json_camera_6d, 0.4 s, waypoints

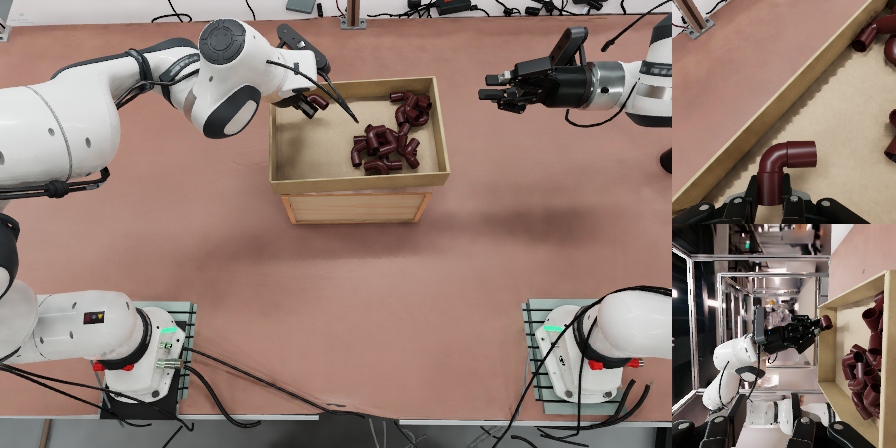R 289 -259 764, -100 -1 4, 3 32 95, 40. L -71 -270 905, 26 -4 96, 73 67 -17, 23. Camera 1047, -2 -32 -95
{"right": {"position": [0.289, -0.259, 0.764], "rotation": [0.021, -0.946, 0.322, 0.035, 0.323, 0.946], "gripper": 0.040}, "left": {"position": [-0.071, -0.270, 0.905], "rotation": [0.636, -0.745, -0.200, 0.726, 0.666, -0.173], "gripper": 0.023}}

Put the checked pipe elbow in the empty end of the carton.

{"right": {"position": [0.292, -0.255, 0.756], "rotation": [0.009, -0.950, 0.312, 0.019, 0.312, 0.950], "gripper": 0.041}, "left": {"position": [-0.085, -0.272, 0.903], "rotation": [0.636, -0.742, -0.210, 0.733, 0.667, -0.134], "gripper": 0.000}}
